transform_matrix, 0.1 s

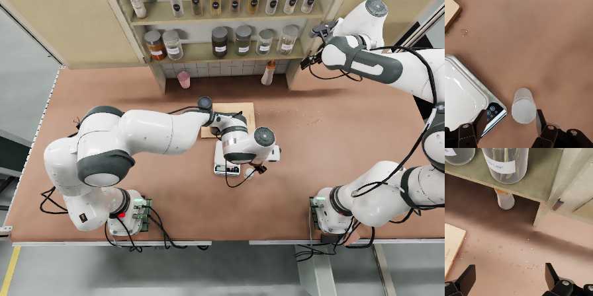R 601 -393 340, 32 12 -94, 36 -93 1, 84. L 167 -112 148, 2 -2 -100, -76 -65 0, 65. Camera -92 24 1048, 36 1 -93, -1 -100 -1
right matrix: 0.876 0.363 0.318 0.601 0.344 -0.932 0.118 -0.393 0.339 0.006 -0.941 0.340; gripper: 0.084
left matrix: 0.650 -0.759 0.024 0.167 -0.759 -0.651 -0.024 -0.112 0.034 -0.003 -0.999 0.148; gripper: 0.065

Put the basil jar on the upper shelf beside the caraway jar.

right matrix: 0.875 0.364 0.318 0.601 0.345 -0.931 0.117 -0.393 0.339 0.007 -0.941 0.340; gripper: 0.085
left matrix: 0.638 -0.770 -0.002 0.141 -0.770 -0.638 0.002 -0.110 -0.003 0.000 -1.000 0.134
